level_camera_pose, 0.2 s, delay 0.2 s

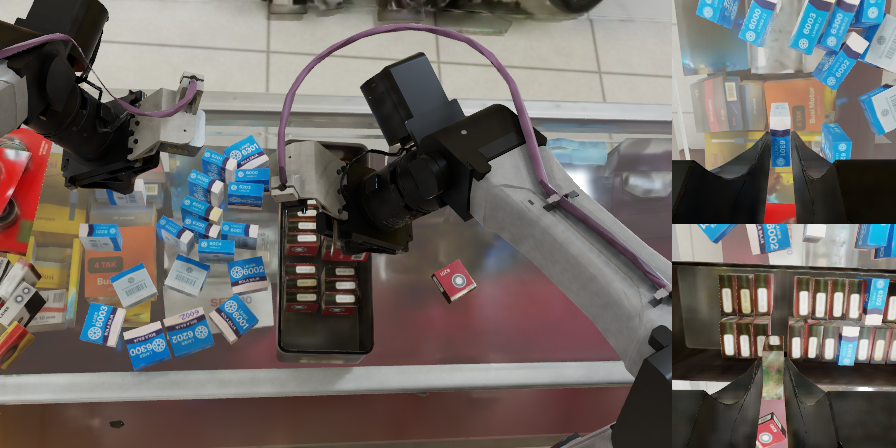R 110 750 283, -52 85 -4, -2 3 100, 15. L -129 781 355, 53 85 -1, 4 -4 -100, 14. Camera 853, 12 92 37, 99 -13 0
R527687321448585496498503600015 L468695339553585499504496400014

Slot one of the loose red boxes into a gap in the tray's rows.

R527687321448585496498503600000 L468694338555584500502498400000
